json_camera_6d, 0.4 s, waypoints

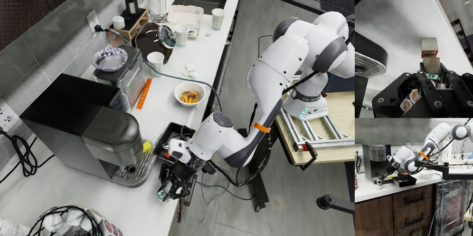R -48 265 765, -53 76 38, 57 65 -50, 30. Camera 833, 0 -60 -80
{"arm": {"position": [-0.048, 0.265, 0.765], "rotation": [0.628, 0.051, 0.777, 0.570, 0.650, -0.503], "gripper": 0.030}}

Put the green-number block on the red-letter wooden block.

{"arm": {"position": [-0.046, 0.265, 0.767], "rotation": [0.628, 0.039, 0.777, 0.575, 0.649, -0.498], "gripper": 0.000}}
